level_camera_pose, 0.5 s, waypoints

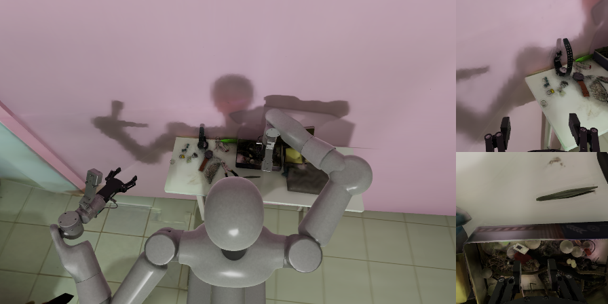R 190 1122 614, 0 100 -3, -100 0 9, 32. L -377 973 448, 42 31 85, 90 -2 -44, 71. Camera 1206, 1 87 50, 100 -2 0
R547781403500600497400500509032 L406743362542531585590498456071

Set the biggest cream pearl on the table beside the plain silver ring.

R547797403500600497401500510031
